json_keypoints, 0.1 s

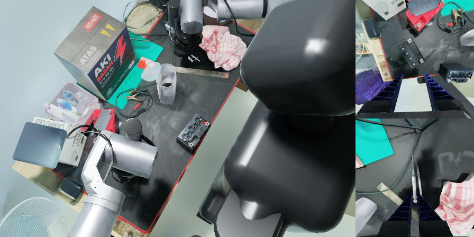R 376 -276 15, 7 -2 -100, -27 -96 0, 15. L 294 196 170, 14 -2 -99, -11 -99 0, 59. Camera 132 225 1010, 14 -25 -96, -86 -51 1
{"right": {"points": [367.5, -273.6, 134.6, 381.0, -259.1, 15.0, 371.6, -292.6, 14.9]}, "left": {"points": [277.3, 198.1, 289.1, 289.2, 156.6, 170.4, 298.1, 235.2, 170.2]}}

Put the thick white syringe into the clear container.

{"right": {"points": [364.2, -272.7, 131.5, 377.1, -258.3, 11.8, 368.9, -291.2, 11.8]}, "left": {"points": [277.4, 198.2, 289.1, 289.3, 156.1, 170.3, 298.3, 235.9, 170.1]}}
